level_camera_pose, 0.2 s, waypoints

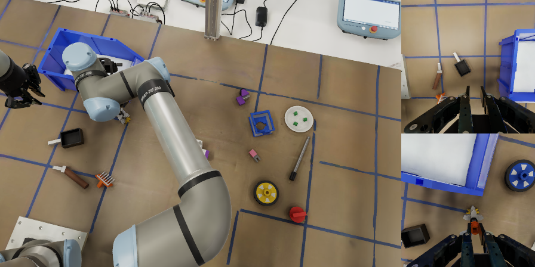R -299 856 372, 0 100 -1, 100 0 1, 18. L -479 702 337, 0 100 1, 22 -1 97, 22. Camera 972, 0 95 31, 100 0 0
R425714343500600499600500501018 L380676334500600501522499597022

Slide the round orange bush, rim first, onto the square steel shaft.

R425715343500600499600500501000 L380676334500600500521500598022
